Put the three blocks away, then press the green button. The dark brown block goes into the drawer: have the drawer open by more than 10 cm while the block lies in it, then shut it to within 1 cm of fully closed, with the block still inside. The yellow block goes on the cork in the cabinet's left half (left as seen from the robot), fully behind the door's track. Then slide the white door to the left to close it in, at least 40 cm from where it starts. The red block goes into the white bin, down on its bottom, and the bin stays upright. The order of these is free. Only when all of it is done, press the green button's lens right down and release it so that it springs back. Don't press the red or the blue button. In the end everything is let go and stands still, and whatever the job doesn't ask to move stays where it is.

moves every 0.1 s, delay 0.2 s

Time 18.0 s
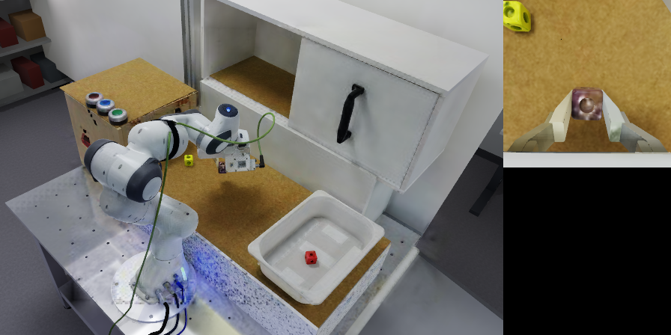C541 R492777567494596527598500520035e432684455

R503525500
R499514501
R500511501
R500505501
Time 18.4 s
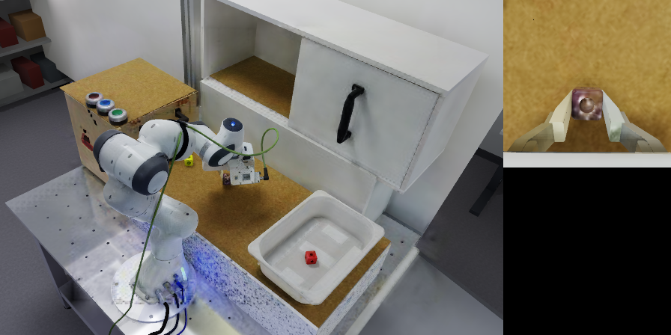C541 R495789565495596527598500520035e436682460

hold
hold
hold
hold
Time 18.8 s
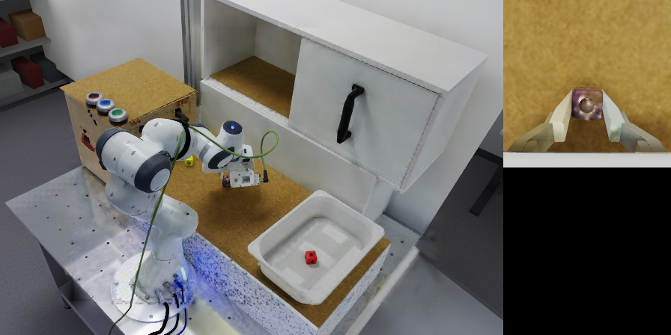C541 R495791566495596527598500520035e437681461

R500499500500500500540
R500498500500500500540
R500492500500500500538
R500486500500500500519
R498471500
R496460500
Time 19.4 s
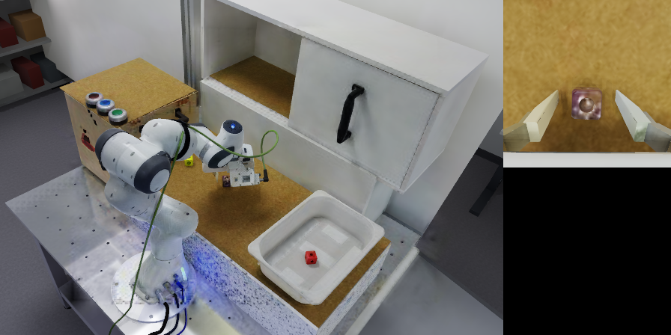C541 R495789566494596527598500520076e436682460

R484464506500501500500
R474477512
R455495524502501501500
R444499530503502501500
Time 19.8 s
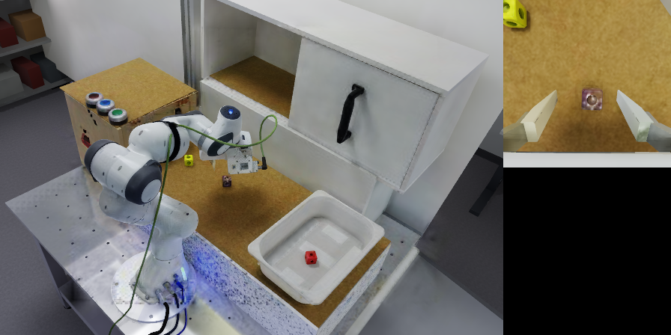C541 R489775569494596528598500520078e432685453

R444502529504502500500
R452502525503502499500
R470501517
R481501511501502500500
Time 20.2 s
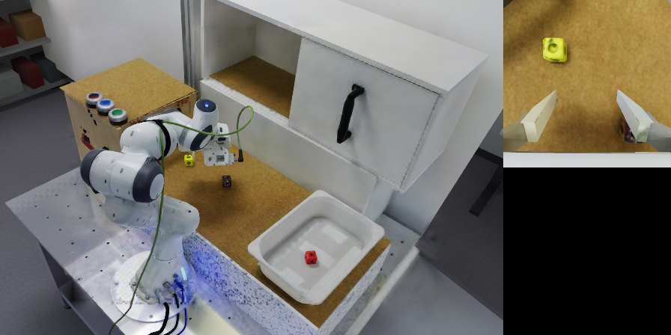C541 R470775579494594532598500518078e432686451

R495501505
R498501502
hold
hold
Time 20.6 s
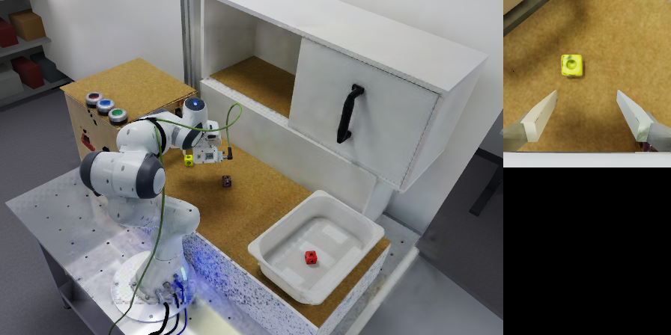C541 R463775583494594534599500517078e432686452

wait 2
R495503505
R490505509
R480514519
R475522526
R482531524
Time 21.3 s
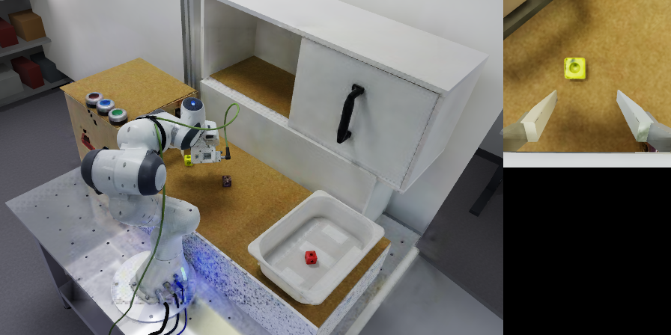C541 R459777586495594534599500516078e434683457

R492533518
R501524510
R498516507
R498506503500499501460
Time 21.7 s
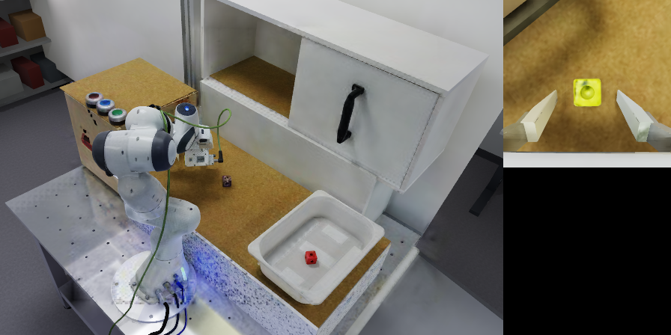C541 R454789593495594533599500516078e437679469

R499502501500499501460
R500499501500500500460
R499499501500500500460
R499500501500500500465
